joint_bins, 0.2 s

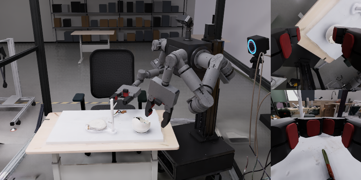R joints 90 -54 -105 -99 -72 -27 104, 502 -162 123, 72 68 -16, 68 -73 0, 1. L joints -136 -61 116 -118 -79 117 -96, 366 290 186, -1 -38 -92, 47 -82 33, 106. Camera 989 1614 912, -32 -88 -34, -94 34 0

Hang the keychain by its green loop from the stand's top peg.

126 144 133 123 130 118 140 111 128 128 128 128 128 128 128 255
